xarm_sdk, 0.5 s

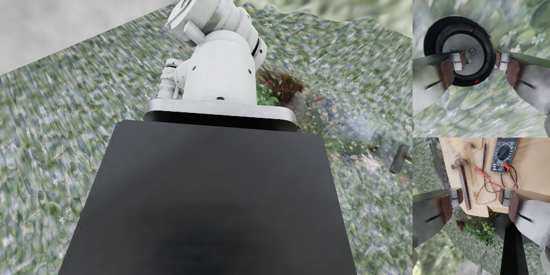R 538 -311 868, 32 27 -91, -70 -58 -42, 101. L -199 766 21, 0 1 -100, -10 -100 -1, 87. Base. Head 95 62. Camera -4 64 1229, -4 47 -88, 100 9 0
right.set_servo_cartesian([538.0, -310.6, 868.1, -155.2, 0.1, -50.4])
right.set_gripper_position(850)
left.set_servo_cartesian([-199.1, 765.8, 21.0, -179.5, 0.2, -5.6])
left.set_gripper_position(725)
base.move(0.0, 0.0, 0.0)
head.move(95.0, 61.9)

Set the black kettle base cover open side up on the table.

right.set_servo_cartesian([538.0, -310.6, 868.4, -155.1, 0.2, -50.4])
right.set_gripper_position(846)
left.set_servo_cartesian([-197.0, 763.9, 21.5, -179.5, 0.1, -5.2])
left.set_gripper_position(729)
head.move(94.9, 61.9)
